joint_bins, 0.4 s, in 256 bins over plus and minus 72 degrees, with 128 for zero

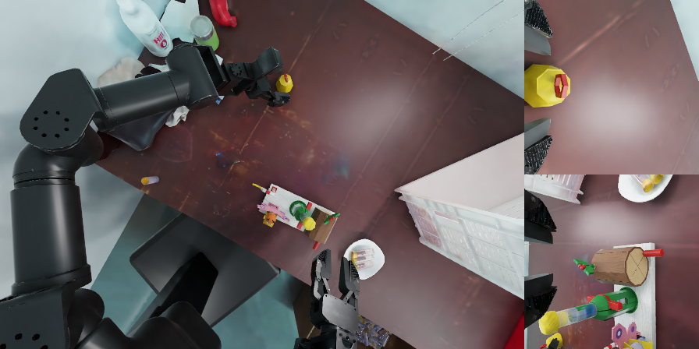R joints -104 -61 99 -141 45 -22 63, 397 -78 219, 57 26 -78, -42 91 0, 35. L joints -75 61 -96 -73 82 20 -7, 624 378 27, 66 -25 -70, -36 -93 0, 71. Camera 406 224 778, -4 -4 -100, 77 -63 0

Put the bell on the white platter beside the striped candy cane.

128 128 128 128 128 128 128 109 128 128 128 127 129 129 129 111
